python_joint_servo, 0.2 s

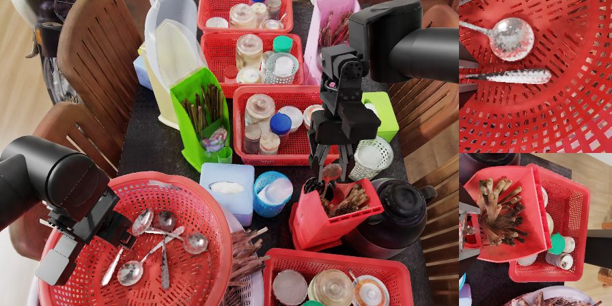R joints -103 -39 136 -69 -34 -61 79, 366 -239 260, -54 13 -83, 26 97 -1, 38. L joints -85 39 -104 -86 -80 -70 -8, 396 187 132, -9 -11 -99, 69 71 -14, 18. Camera 142 35 880, 46 -14 -88, -30 -95 0
right.servo_j([-1.796, -0.680, 2.378, -1.204, -0.592, -1.070, 1.387])
right.gripper.move(0.038)
left.servo_j([-1.486, 0.675, -1.813, -1.508, -1.392, -1.216, -0.139])
left.gripper.move(0.018)

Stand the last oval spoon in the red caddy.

right.servo_j([-1.696, -0.643, 2.354, -1.111, -0.526, -1.105, 1.324])
right.gripper.move(0.027)
left.servo_j([-1.489, 0.667, -1.841, -1.501, -1.391, -1.192, -0.131])
left.gripper.move(0.017)
